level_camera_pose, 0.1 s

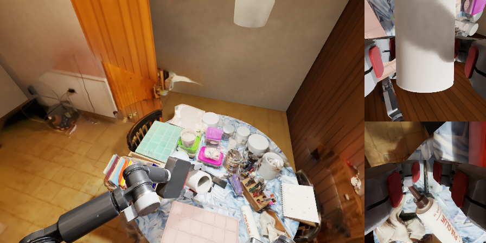R 324 1064 104, 0 100 1, -87 0 49, 31. L 68 778 376, 50 80 33, 38 -54 75, 86. Base. Camera 1089, 0 71 70, 100 1 0
R581766276500600501413500549031 L517694344550580533538446575086 B500500500

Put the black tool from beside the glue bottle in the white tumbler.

R582769277501600501413500549028 L517694344550580533538446575082
